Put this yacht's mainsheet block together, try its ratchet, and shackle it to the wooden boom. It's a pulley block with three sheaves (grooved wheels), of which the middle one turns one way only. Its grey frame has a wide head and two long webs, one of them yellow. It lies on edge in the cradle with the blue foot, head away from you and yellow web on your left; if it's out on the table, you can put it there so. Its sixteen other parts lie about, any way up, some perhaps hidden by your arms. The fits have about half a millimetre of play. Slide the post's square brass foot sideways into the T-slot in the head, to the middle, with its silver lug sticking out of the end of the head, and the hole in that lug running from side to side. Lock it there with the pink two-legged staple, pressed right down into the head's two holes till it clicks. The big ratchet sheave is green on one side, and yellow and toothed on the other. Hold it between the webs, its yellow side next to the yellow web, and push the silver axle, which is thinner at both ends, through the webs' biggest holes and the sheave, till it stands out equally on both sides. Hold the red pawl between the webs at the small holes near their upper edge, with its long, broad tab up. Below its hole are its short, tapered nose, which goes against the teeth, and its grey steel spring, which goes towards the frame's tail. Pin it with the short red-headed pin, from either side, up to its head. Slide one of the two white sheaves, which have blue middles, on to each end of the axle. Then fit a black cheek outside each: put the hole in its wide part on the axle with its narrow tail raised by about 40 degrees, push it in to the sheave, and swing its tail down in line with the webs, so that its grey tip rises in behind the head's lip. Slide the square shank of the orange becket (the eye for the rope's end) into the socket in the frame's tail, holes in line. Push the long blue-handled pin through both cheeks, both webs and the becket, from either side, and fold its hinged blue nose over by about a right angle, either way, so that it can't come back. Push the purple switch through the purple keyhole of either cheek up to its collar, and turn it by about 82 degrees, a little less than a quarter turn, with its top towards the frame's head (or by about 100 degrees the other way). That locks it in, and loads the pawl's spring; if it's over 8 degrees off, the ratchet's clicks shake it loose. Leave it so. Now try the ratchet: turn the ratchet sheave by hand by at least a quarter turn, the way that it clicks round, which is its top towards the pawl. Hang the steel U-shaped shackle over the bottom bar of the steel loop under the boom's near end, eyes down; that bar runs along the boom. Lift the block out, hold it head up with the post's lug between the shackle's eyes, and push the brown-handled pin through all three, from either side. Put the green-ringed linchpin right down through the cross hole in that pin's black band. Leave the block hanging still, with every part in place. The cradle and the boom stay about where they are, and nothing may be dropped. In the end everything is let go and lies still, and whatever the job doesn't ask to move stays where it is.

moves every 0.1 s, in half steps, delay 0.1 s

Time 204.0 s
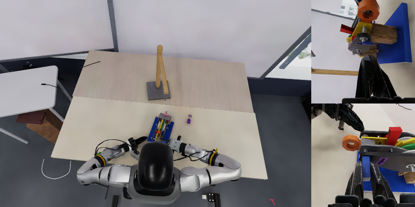C561 R514741326422548541532474591010e582694282 L494741332588506546502599483000e425716283

L496504500
L496502500
hold
hold
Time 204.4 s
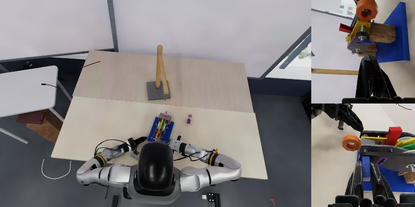C561 R514741326422548541532474591010e582694282 L493741332588507547502599483000e425716282

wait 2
R500500500500500498514
R500500500500500498508
R500500500500500500505
hold
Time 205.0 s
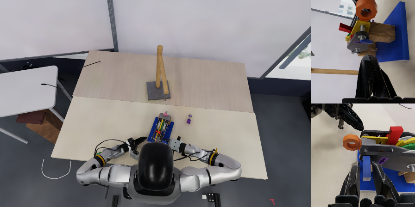C561 R514742326423549540531474591018e582694282 L493741332588507547501599483000e425716282

hold
hold
R510496497
R518490493
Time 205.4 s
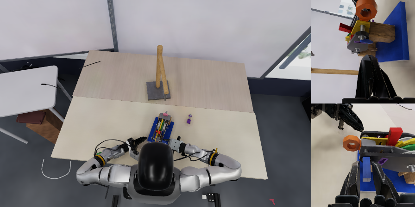C561 R514741326423549541531474591018e582694282 L493741332588507547501599483000e425715282

R531482484
R536474477
R551480486500514506526
R562488499501526510526
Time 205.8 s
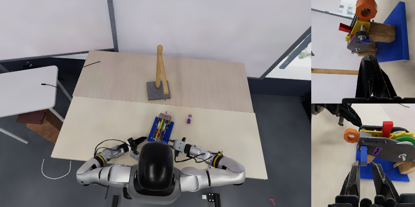C561 R521739323424550542533474591023e582689277 L493741332588507547501599483000e425715282

R578510524499548512515
R589524542499560512500
R594534551497570514500
R598536555497576514500
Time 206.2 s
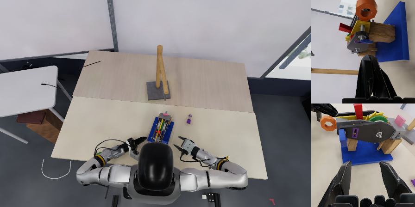C561 R534741328436545562559477578043e582686274 L493741332588507547501599483000e425715282

R590536556497578514500
R582534556495578512500
R564532555495578512500
R554532556493578511500
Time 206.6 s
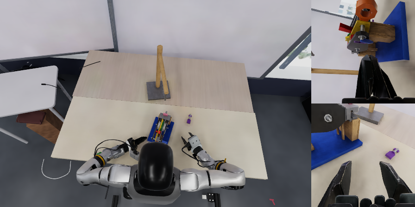C561 R548746338466541585589486542043e582693276 L493741332588507547501599483000e425715282

R534526556495578512500
R522520557495578512500
R516518551495570510500
R515514545494564506500
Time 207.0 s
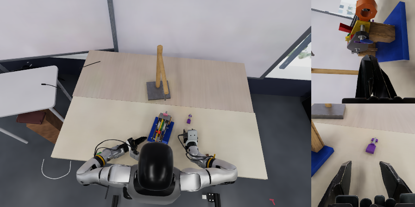C561 R552751348504543590600497497043e580705282 L493741332588507547501599483000e425715282

R519510535496550502500
R516504525498538502500
R515498515500520498500
R507496510502508498500
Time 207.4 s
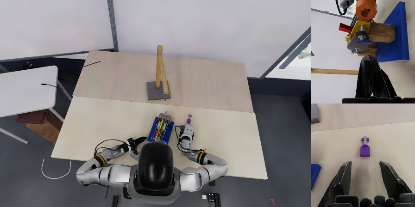C561 R554754354527547584595500469043e575713288 L493741332588507547501599483000e425715282

R502494506
R500492506
R498492506
R498492506
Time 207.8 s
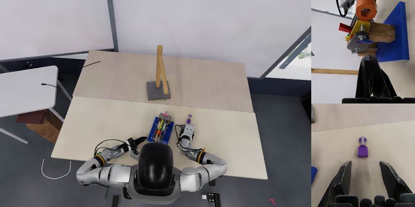C561 R554754354530547583594499467043e574713289 L493741332588507547501599483000e425715282

R498494504
R498494502
R498496502
hold
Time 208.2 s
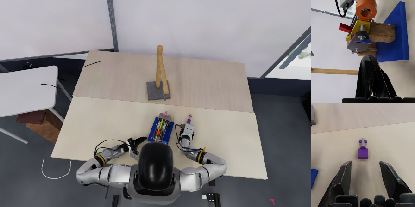C561 R554753355530546583594499467043e574713289 L493741332588507547501599483000e425715282

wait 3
R503514518
R506526534
R513530537502502500500
R516526531
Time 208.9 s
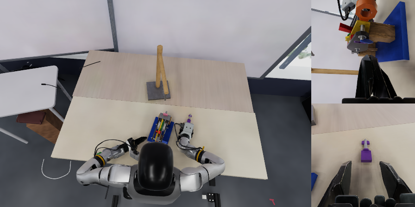C561 R554756358529546584595499467043e573715290 L493741332588507547501599483000e425715282

R516518521
R513512515
R509506509
R504504506
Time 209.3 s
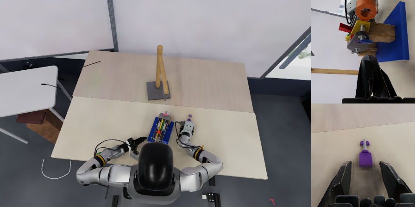C561 R556759362530545584594499467043e571717292 L493741332588507547501599483000e425715282

R502502502500500500466
R502500500500500500466
R500500500500500502479
R500500500500500502490
